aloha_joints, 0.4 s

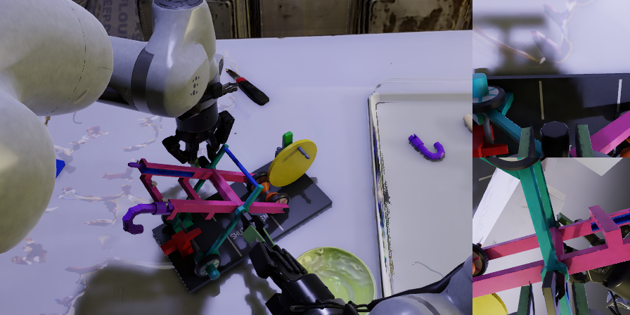R joints -30 59 53 -154 157 95 11, 393 83 123, 79 62 -2, -32 43 84, 30. L joints -9 15 -3 -122 3 134 -51, 547 194 135, -4 5 -100, 61 -79 -6, 32. Camera -8 13 846, 62 13 -78, 9 -99 -9
[-0.159, 0.265, -0.057, -2.128, 0.057, 2.343, -0.897, 0.37, -0.523, 1.033, 0.931, -2.691, 2.742, 1.656, 0.199, 0.35]

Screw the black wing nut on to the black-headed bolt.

[-0.159, 0.265, -0.057, -2.128, 0.057, 2.343, -0.897, 0.36, -0.578, 1.094, 0.949, -2.661, 2.692, 1.704, 0.153, 0.35]
